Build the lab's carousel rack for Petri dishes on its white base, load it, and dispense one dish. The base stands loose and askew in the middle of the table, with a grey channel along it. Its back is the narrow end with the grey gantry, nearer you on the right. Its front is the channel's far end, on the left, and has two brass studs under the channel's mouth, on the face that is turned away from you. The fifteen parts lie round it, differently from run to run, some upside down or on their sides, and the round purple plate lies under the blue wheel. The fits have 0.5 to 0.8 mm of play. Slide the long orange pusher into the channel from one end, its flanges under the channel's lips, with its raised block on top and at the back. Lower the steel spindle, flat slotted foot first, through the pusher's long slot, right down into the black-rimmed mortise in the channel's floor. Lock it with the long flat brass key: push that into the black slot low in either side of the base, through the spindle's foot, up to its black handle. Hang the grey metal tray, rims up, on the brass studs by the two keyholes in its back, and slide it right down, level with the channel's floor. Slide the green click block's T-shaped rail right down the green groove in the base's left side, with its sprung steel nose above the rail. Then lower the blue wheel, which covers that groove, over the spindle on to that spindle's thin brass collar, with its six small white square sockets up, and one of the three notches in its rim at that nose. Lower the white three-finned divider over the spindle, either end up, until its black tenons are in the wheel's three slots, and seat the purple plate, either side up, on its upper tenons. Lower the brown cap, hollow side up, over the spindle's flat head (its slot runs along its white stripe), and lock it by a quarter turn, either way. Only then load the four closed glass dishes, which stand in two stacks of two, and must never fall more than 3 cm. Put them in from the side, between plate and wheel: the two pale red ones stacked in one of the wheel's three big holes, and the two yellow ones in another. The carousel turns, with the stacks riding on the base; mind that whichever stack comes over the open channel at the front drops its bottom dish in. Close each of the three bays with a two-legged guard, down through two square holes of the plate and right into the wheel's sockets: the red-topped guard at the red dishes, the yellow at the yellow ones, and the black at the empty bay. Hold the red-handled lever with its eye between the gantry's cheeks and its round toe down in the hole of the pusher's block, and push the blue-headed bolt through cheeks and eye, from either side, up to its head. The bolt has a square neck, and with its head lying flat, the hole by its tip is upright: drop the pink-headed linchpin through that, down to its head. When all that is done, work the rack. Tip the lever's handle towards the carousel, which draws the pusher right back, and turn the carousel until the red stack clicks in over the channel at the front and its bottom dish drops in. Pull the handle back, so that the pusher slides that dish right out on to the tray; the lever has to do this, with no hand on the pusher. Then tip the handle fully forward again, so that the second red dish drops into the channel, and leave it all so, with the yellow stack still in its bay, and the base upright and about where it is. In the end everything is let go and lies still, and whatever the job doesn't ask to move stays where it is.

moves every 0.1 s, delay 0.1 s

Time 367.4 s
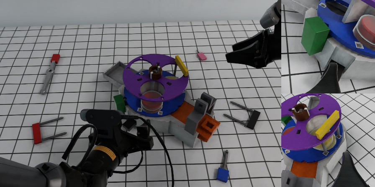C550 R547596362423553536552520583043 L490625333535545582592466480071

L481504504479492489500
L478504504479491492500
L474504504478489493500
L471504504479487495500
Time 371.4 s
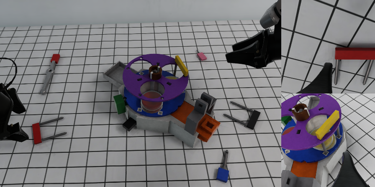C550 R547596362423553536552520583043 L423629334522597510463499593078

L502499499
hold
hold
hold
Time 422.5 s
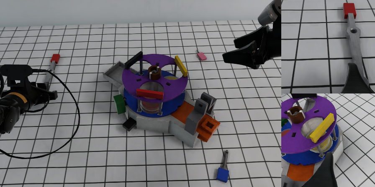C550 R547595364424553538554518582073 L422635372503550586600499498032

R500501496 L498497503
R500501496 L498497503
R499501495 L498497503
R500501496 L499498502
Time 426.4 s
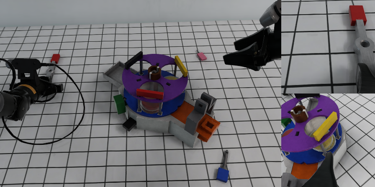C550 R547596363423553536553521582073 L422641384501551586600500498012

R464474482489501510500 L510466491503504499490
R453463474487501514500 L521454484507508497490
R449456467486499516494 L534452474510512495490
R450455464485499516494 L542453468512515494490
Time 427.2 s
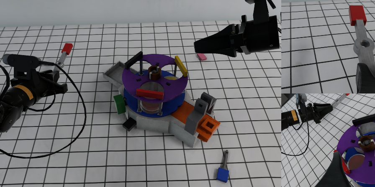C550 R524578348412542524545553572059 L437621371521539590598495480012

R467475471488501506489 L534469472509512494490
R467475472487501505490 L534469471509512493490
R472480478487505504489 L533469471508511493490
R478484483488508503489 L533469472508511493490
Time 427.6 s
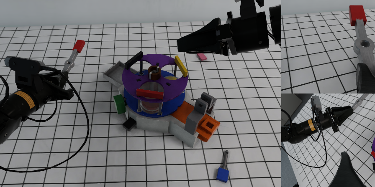C550 R512569337409538517540568561041 L448612362534530589594491467012

R482487487489511502491 L533469472508511493490
R488491492489512502495 L533468472508512493490
R491496495489513503500 L532467472508512494490
R494498496490513503500 L532467472508511494490
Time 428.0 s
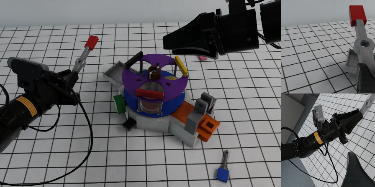C550 R507565334410538522543577548033 L458603354546521586589489456012

R494500498492512503500 L532468471508511494490
R494500500493511503500 L532468471508511493490
R494500501493510503500 L532468472508511493490
R492502502495508502500 L531468471507511493490
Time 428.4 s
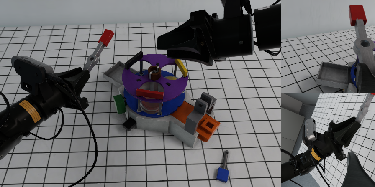C550 R505566333411538527546581537033 L466595347554513583584488447012

R490503503496507502500 L530468470507511494490
R489503504498505501500 L528470470507511494490
R493504504498504501500 L520479478505508495490
R496504503499503500500 L516483479504507495490
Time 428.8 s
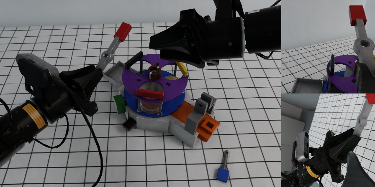C550 R502566333412537531546583530033 L476586339564503577577489437012

R498502503 L514485480503507496490
R499502502 L513485479503507496490
R499502502 L512486481503506496490
R499502502 L510488484503505496490
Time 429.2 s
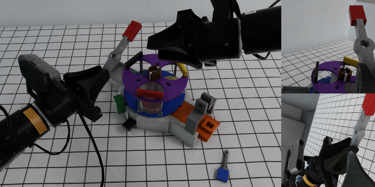C550 R502566334413537531546584530033 L480582335568500573573488432012

R500502501 L509490486502505497490
R500502501 L507492487502504497490
R500502500 L506493487502504497490
L506493487502504497490
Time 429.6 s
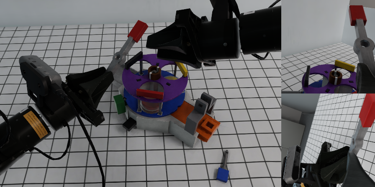C550 R501566334413537532546584529033 L482581332570498571570488430012

L506492487502504497490
L505493488502504498490
L504495491501503498490
L503496493
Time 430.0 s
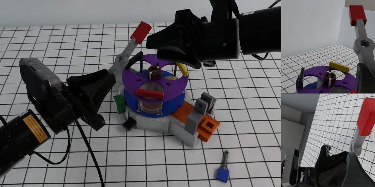C550 R501567334413537532546584529033 L483580330572496569569488428012

L502496495
L502496495
L502497495
L502497496
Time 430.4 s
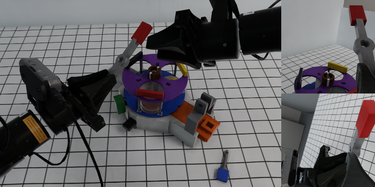C550 R501567334413537532547584529033 L483579329572496569568488428012

L501498497
L501499498
hold
hold
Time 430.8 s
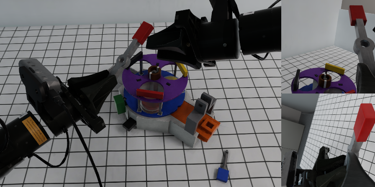C550 R501567334413537532547584529033 L484579328573495568567488427012

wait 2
R492504503
R485507506
R483507508
R484504508
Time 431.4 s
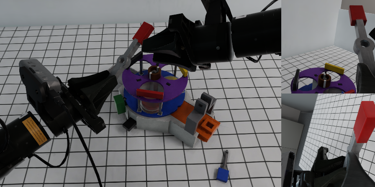C550 R498570335413539532547583528033 L484579328573495568567488427012

R486500508
R488498507
R490497506
R492496505
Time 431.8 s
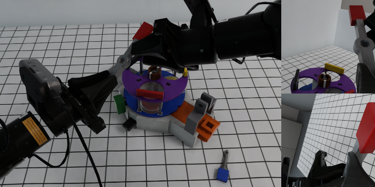C550 R494572336414539532548583529033 L484579328573495568567488427012

R492497505
R491497505
R491497505
R494496504
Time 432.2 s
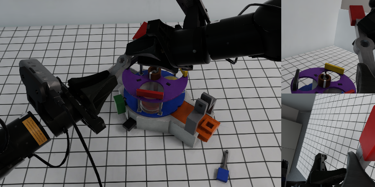C550 R492573337414539532548583529033 L484579328573495568567488427012

R496495503
R498494502
R498494502
R498493502
R498493502
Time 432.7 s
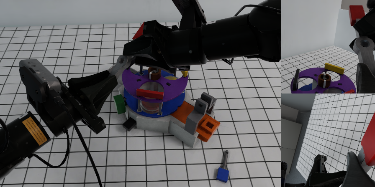C550 R491573338414539532548583529033 L484579328573495568567488427012

R499495502501501501468
R499497501500501501468
R500498500500500501482
R500499501500500500489
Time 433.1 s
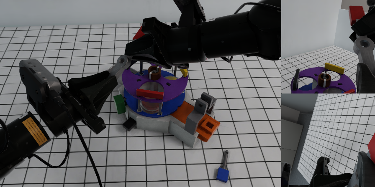C550 R491572338413538532547583529012 L484579328573495568567487427012

R500500501500500500489
R500500500500500500489
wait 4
R513496498501501499490 L500500500500500500514
R525493495501503498490 L500500500500500500512
R538493493502506496490 L493500495500500500510
R545492493503508494490 L486502490
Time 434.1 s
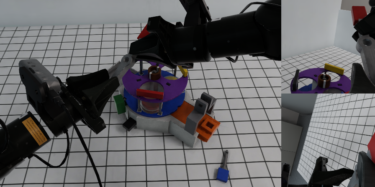C550 R494571338414538535548583528012 L484578328573494568567488426023

R546494493504508492490 L480505488
R547496495504509491490 L484502489501498501500
R548497496504510491490 L491497490504498502500
R548497497504511491490 L494493492506497502500
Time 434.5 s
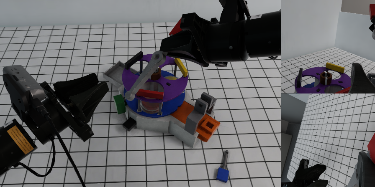C550 R510568337422543545558577526012 L479577324572492568568489427023

R548497496504511492490 L501490499508494502500
R548496496505511492490 L506488506509492502500
R548496496505510492490 L509487511509490502500
R548496496505510492490 L508492512506489503500
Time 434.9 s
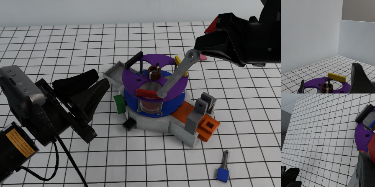C550 R523567336430546554565572523012 L481573323570486570571497429023

R548496495504510492490 L507494513504488503500
R547497494503510492490 L507495513503488503500
R547497492502509492490 L506499512500488503500
R547498491502509492490 L505503510497489504500
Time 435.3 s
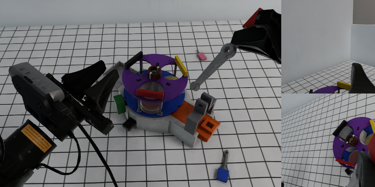C550 R540564336442548566574565518012 L485570326561483577579503438023

R544498491502508492490 L504507509496490504500
R544499489502508491490 L503513508492489506506
R545499488502508491490 L502517507489488506506
R531501489501506493490 L501515505491491505500
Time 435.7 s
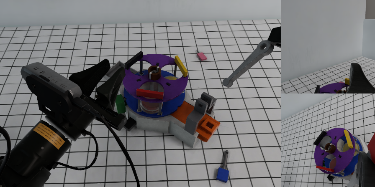C550 R555562335452549573579560511012 L486573328553491585585503448028

R524503489501504494490 L495520503488491505500
R521504488500504494490 L491524502485490505500
R516504490500503495490 L484530501481489505500
R509503493500501496490 L477533501478488503500
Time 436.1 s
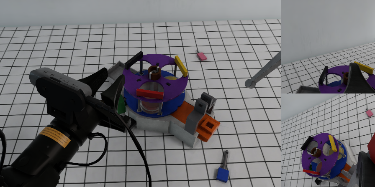C550 R562562333459550576582556508012 L483580328542506591591500458028

R504504495 L471531500478487500506
R502504496 L469529499478487498506
R502504496 L467525499480487495506
R502503496 L466522499481487492500
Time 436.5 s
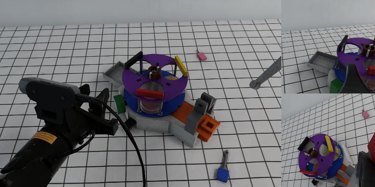C550 R562562333459550576583556508012 L473590328528527592596490474035

R502503496 L470518501483487489500
R501502498 L474515503485487488500
L491515509485488488506
L506516514486489488506
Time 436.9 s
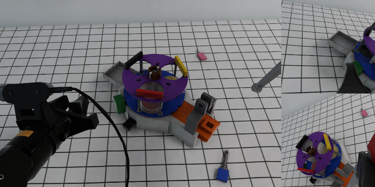C550 R563563332460551576584554508012 L464594328518538591597476491037

L525518513488494492505
L537519509491499497500
L543517507493502500500
L531511504496502501500
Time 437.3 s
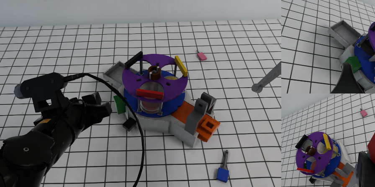C550 R563563332460551576584554508012 L472601332514549586595468503043

L531511501497503502500
L535513498497504503500
L542515497497505504500
L532511498498504502500
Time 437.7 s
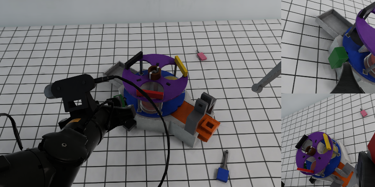C550 R563563332460551576584554508012 L482605332515552584596470501043

L531512495499505503500
L535513492499505504500
L542515490499506504500
L531511493499505503500
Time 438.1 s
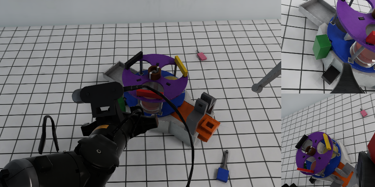C550 R563563332460551576584554508012 L493609330517554582597475496043

L530512491499504503500
L533513487500505504500
L539516484500506504500
L529512488500505503500
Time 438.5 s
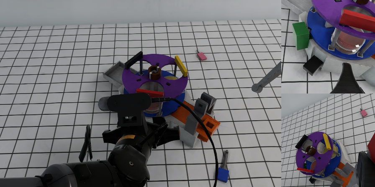C550 R563563332460551576584554508012 L503613326519555581598480491043

L528512486500504503500
L531513483501505503500
L537516479502506504500
L528512484501505503500
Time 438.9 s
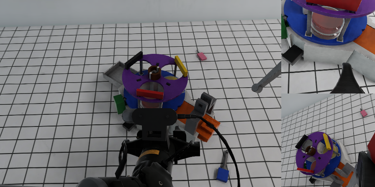C550 R563563332460551576584554508012 L511616322520555581598484487043

L527512483501505503500
L528513480502505503500
L533516475503506504500
L525513481502505503500
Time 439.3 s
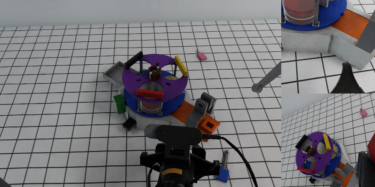C550 R563563332460551576584554508012 L521621315522554581597490480043

L524513480502505502500
L525514477502505503500
L529516473503506503500
L523512479502505502500
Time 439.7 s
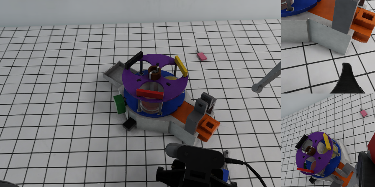C550 R563563332460551576584554508012 L529626308525553581597494475043

L519512482502505502500
L517511485502504501500
L516511484502504501500
L515509486502504501500
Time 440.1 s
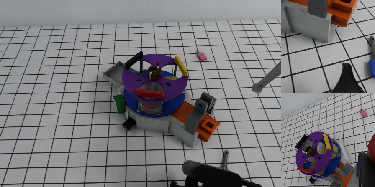C550 R563563332460551576584554508012 L533629302526552581596497471043

L514507488502504501500
L511504493502503500500
L510504495
L510505496501502500500
